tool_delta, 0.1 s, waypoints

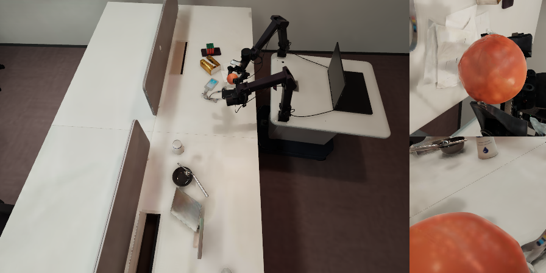R 188 1102 988, -55 21 -81, -77 24 59, 72. L 198 1060 889, -7 50 86, -6 -86 50, 87. Camera 1258, 0 89 45, 100 0 0

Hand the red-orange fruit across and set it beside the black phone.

R497522475495498500460 L500494486499509494501
